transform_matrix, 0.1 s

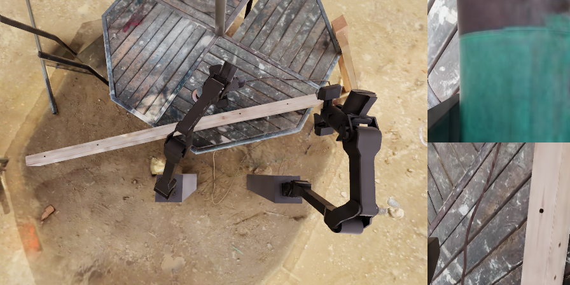R 350 -332 267, 70 -4 -72, -70 -24 -67, 82. L 506 55 134, 57 -2 -82, -81 -20 -55, 57. Camera 81 73 866, 19 1 -98, 1 -100 -1
right matrix: 0.145 -0.702 0.697 0.350 -0.969 -0.242 -0.042 -0.332 0.198 -0.670 -0.716 0.267; gripper: 0.082
left matrix: 0.149 -0.810 0.568 0.506 -0.980 -0.196 -0.023 0.055 0.130 -0.553 -0.823 0.134; gripper: 0.057

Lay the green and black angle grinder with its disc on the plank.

right matrix: 0.145 -0.703 0.696 0.350 -0.970 -0.241 -0.041 -0.332 0.197 -0.669 -0.716 0.267; gripper: 0.084
left matrix: 0.133 -0.813 0.567 0.491 -0.983 -0.181 -0.030 0.047 0.127 -0.553 -0.823 0.135; gripper: 0.017
